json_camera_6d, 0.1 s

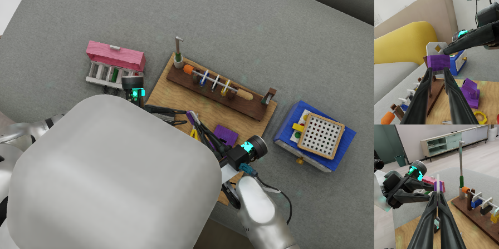R 26 5 856, -57 -81 11, 81 -53 26, 2. L -16 -12 874, 98 -1 -18, 3 99 13, 15. Camera 1007, 0 -16 -99
{"right": {"position": [0.026, 0.005, 0.856], "rotation": [0.149, -0.236, -0.960, 0.806, -0.533, 0.256], "gripper": 0.002}, "left": {"position": [-0.016, -0.012, 0.874], "rotation": [-0.182, 0.130, -0.975, 0.030, 0.991, 0.127], "gripper": 0.015}}

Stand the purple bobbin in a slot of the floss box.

{"right": {"position": [0.027, 0.007, 0.859], "rotation": [-0.015, -0.127, -0.992, 0.712, -0.698, 0.078], "gripper": 0.000}, "left": {"position": [-0.020, -0.009, 0.865], "rotation": [0.055, 0.212, -0.976, -0.033, 0.977, 0.210], "gripper": 0.015}}
